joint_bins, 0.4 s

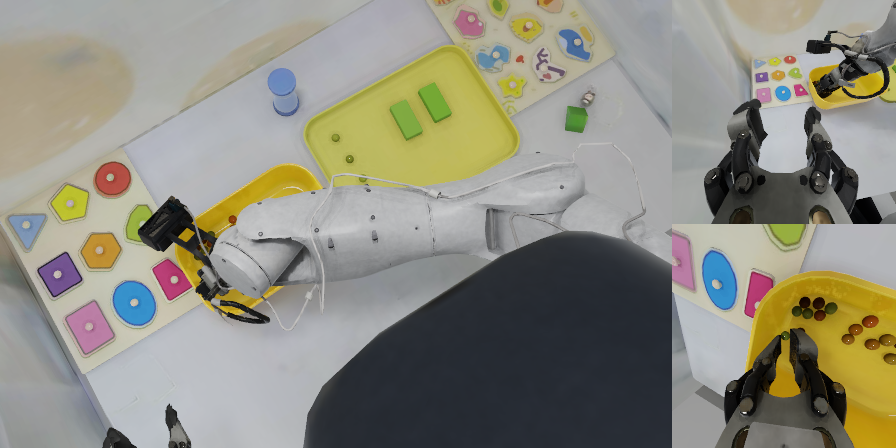R joints -38 -84 15 -75 -22 41 52, 385 116 20, 20 36 -91, 34 -90 -28, 11. L joints 113 -4 -37 -139 19 48 50, 245 260 185, 92 -17 -34, -18 -98 0, 54. Camera 191 24 1025, 16 -10 -98, -55 -84 0

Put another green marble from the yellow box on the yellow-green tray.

142 157 132 80 131 146 152 7 128 128 128 128 128 128 128 116
